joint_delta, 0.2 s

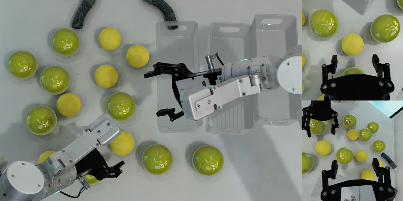R joints 60 25 -47 -63 13 -14 74, 520 -12 188, 1 86 -51, 82 29 49, 70. L joints -35 48 44 -113 -50 66 -9, 426 98 79, 37 -44 -82, -77 -64 0, 70. Camera 304 -2 867, 28 1 -96, -1 -100 -1

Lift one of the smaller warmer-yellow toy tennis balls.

L498501502500498499502500
